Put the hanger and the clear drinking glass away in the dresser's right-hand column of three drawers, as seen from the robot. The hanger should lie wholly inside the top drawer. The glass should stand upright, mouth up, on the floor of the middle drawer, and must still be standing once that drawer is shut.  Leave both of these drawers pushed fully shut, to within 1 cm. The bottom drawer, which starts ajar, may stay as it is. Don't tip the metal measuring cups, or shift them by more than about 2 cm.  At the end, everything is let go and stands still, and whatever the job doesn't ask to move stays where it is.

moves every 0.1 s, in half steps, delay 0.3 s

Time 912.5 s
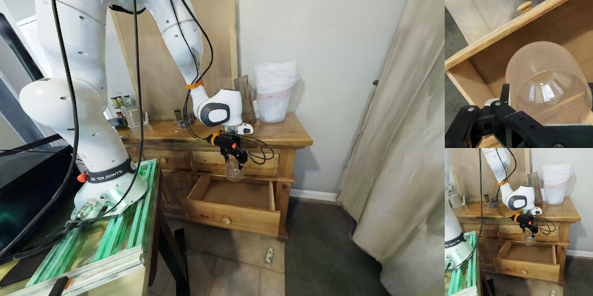C527 R505605395498600500427498568078e450444371

R509592508
R509596508
R509604506
R509586506
R508592503
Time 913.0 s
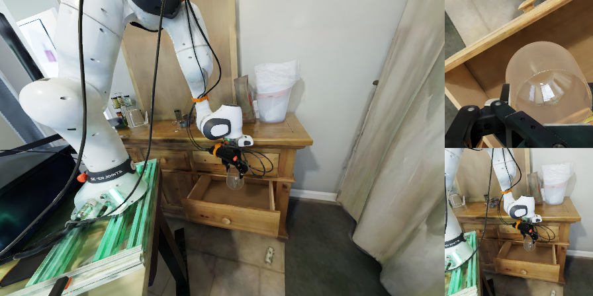C527 R506619395498600499427499568078e460455376

R508596503
R508600503
R508610503
R506616503
R506614503
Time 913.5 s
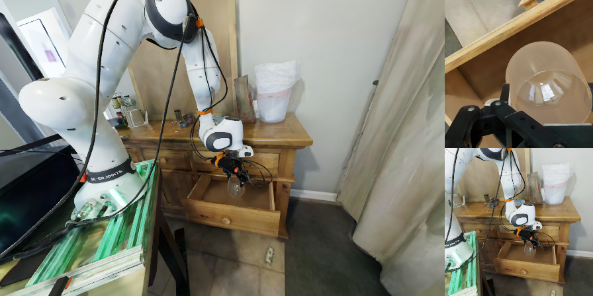C527 R506633395498600499427499568078e467467380

R506616503
R506618503501498494490
R506614501501498494490
R506608501503498494490
R506598501503498494490
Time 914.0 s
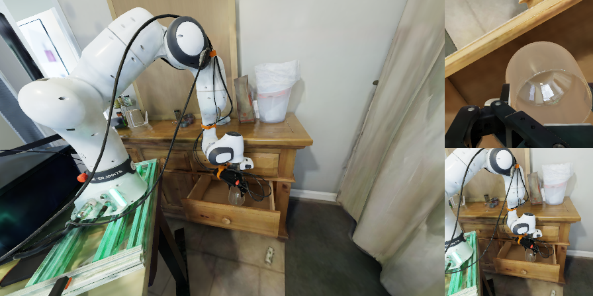C527 R506650395497600499427499568078e474482382

R506584501503498494490
R504572501501498494490
R504560503501498494490
R502544502501498494490
R500538502501498494490
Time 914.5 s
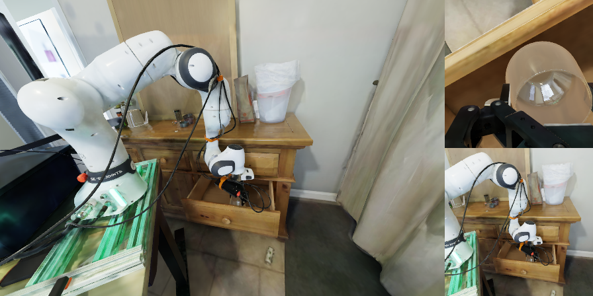C527 R506666395497600499427498569078e477497383

R498534500501498494490
R498534500501498494490
R496534497501498494490
R496536497501498494490
R494534497501498494490
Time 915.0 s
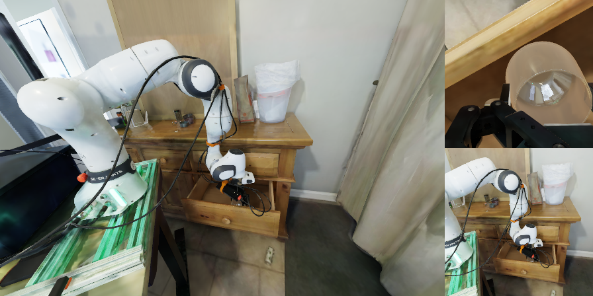C527 R507671396497600500427498569078e478503383

R494528497501498494490
R494522497501498494490
R496518497501498494490
R496516497501498494490
R494514497
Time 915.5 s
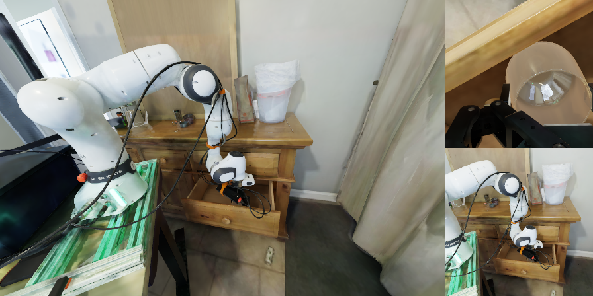C527 R507675396497600500427498569078e478507384

R494510499
R498504500500498498514
R500502500498498500509
R498502500498498500509
hold
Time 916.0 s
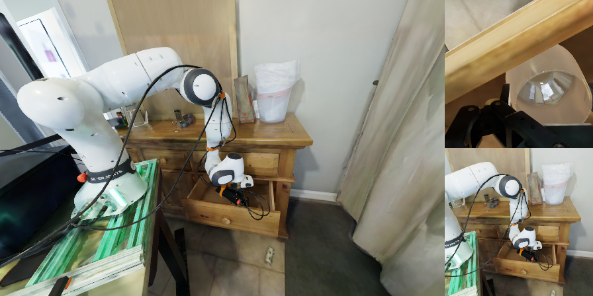C527 R507676396500600500427499569078e478509384

hold
R501500496
R503500494
R503498494
hold
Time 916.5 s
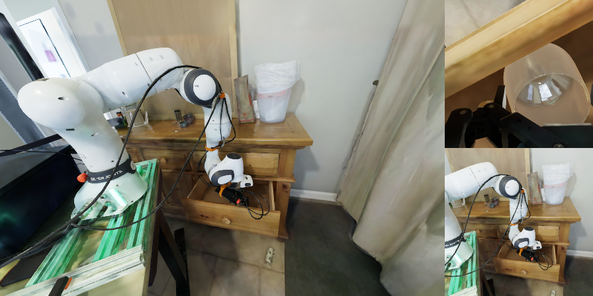C527 R506677396500600500426499568087e477509384

hold
hold
hold
hold
hold
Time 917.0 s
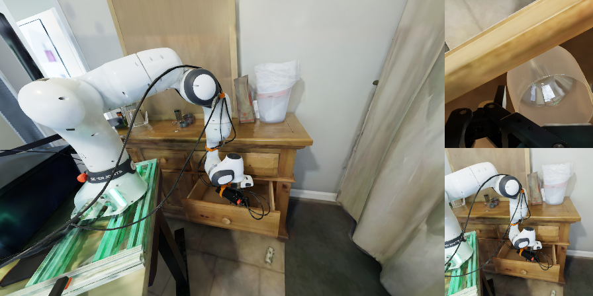C527 R507677395500600500426500568087e477508384

hold
R500478500
R500456500
R500424500
R496396497
R494368487502500500500
R489350478504500503500
R484344451508498501490
R480344426512494502490
R471380406516490503462
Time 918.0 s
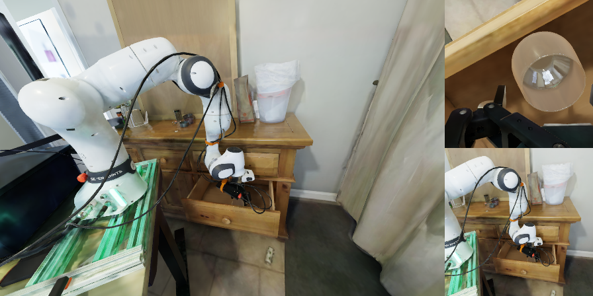C527 R510666396502600500426501568087e477499383

R466416399520486503469
R464446399522484502472
R469466430518486501483
R471482439518486499460
R477492444521484497465
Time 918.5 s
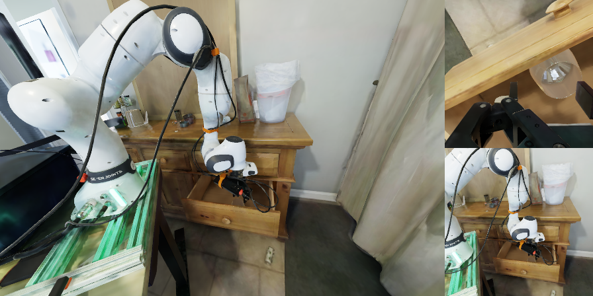C527 R509647382502600506425498567059e478481367

R480500438523482496468
R485500455519484495479
R491530468521488495478
R496554489523490496488
R502578502527490494489
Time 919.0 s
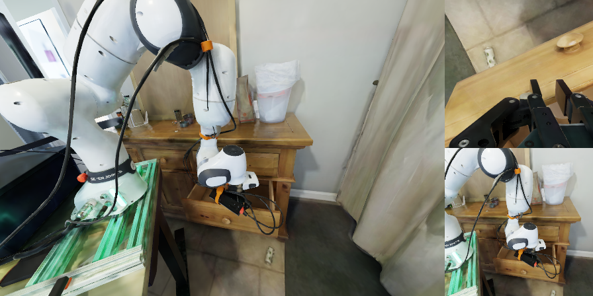C527 R506646366501599515421491561018e480481344

R509566510521492495500
R516576515521496493500
R520580524521496493500
R523578530521496495500
R527562547521496495500
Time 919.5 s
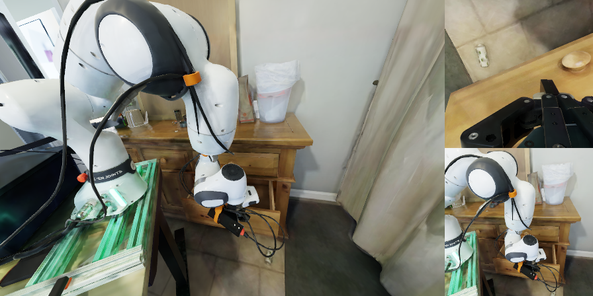C527 R503655360500597525420485558000e480491325

R529544561521496497500
R529522561516496499500
R527506557512494498500
R523498546506494499500
R518496539504494499500
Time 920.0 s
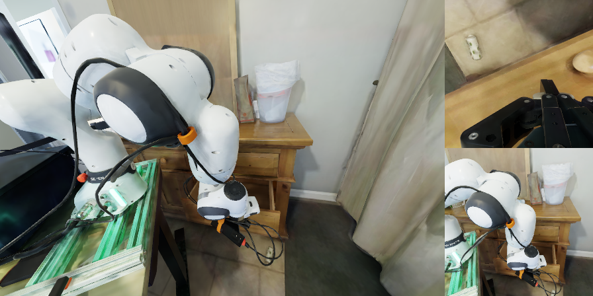C527 R505667366502594534420481557000e479506318

R514496537502494500500
R514496539
R519496558504498501500
R524496577506498501500
R531496598508500499500
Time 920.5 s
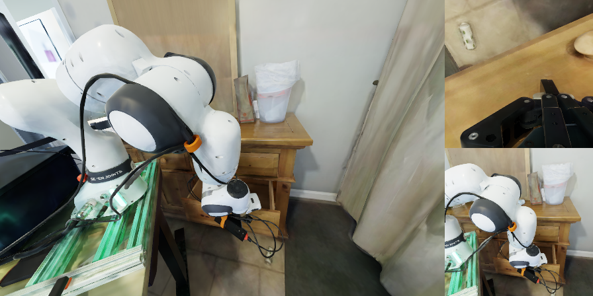C527 R508668372502593537419480555000e479510319

R534496617510500500500
R530496602508502499500
R531496606508502499500
R531496606510502500500
R526496589508502499500
